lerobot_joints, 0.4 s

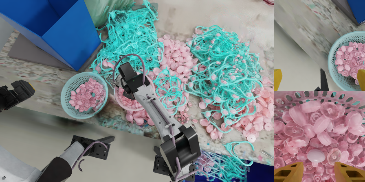R joints 42 119 99 -57 0 -33, 337 73 89, 16 16 -97, 96 -26 12, 37. L joints 58 76 98 -85 6 10, 160 450 310, 33 32 -89, 72 -69 1, 94. Camera 151 3 752, 27 6 -96, 22 -98 0
{"right_j1.pos": 41.5, "right_j2.pos": 119.3, "right_j3.pos": 98.9, "right_j4.pos": -56.9, "right_j5.pos": 0.0, "right_j6.pos": -33.4, "right_grip.pos": 39, "left_j1.pos": 57.7, "left_j2.pos": 76.2, "left_j3.pos": 98.0, "left_j4.pos": -85.0, "left_j5.pos": 6.4, "left_j6.pos": 10.2, "left_grip.pos": 100}

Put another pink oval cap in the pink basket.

{"right_j1.pos": 42.4, "right_j2.pos": 121.0, "right_j3.pos": 97.4, "right_j4.pos": -55.9, "right_j5.pos": 0.5, "right_j6.pos": -33.9, "right_grip.pos": 39, "left_j1.pos": 57.7, "left_j2.pos": 76.2, "left_j3.pos": 98.0, "left_j4.pos": -85.0, "left_j5.pos": 6.4, "left_j6.pos": 10.2, "left_grip.pos": 100}
